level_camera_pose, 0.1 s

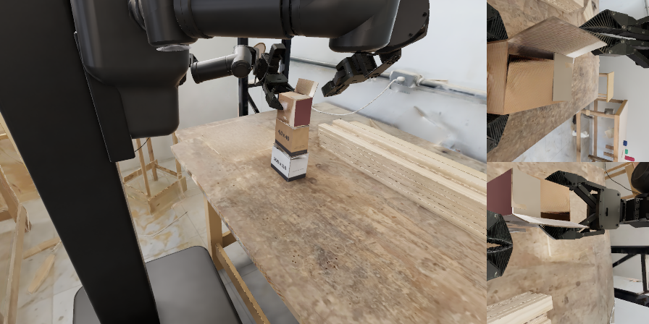R 260 268 861, -27 69 67, 92 -1 38, 0. L 162 332 907, 33 37 -87, -93 -5 -37, 64. Camera 576, 0 51 86, 100 0 0
R565567465473569567592499538000 L541583477533537413407495463064

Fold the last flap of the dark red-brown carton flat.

R562564469472569567592499539000 L541583477533537413407495463057
